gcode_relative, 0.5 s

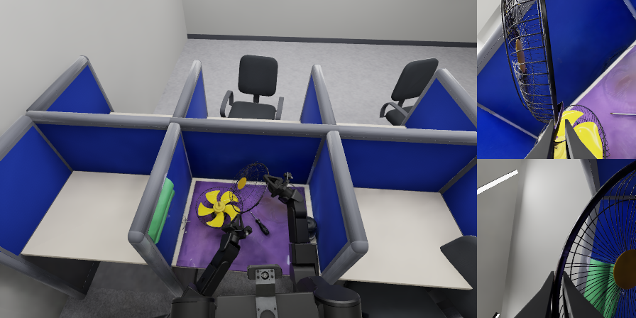R 561 -74 385, 47 76 46, 20 41 -89, 8. L 446 55 238, 96 -29 -5, -24 -66 -71, 10. Camera -106 77 1304, 65 -3 -76, -4 -100 0

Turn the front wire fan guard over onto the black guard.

T1 G91 G1 X1.0 Y-1.0 Z-0.6 A0.0 B0.0 C0.0 S0.0
T2 G91 G1 X0.6 Y0.0 Z-2.3 A-0.5 B-0.4 C0.0 S0.0
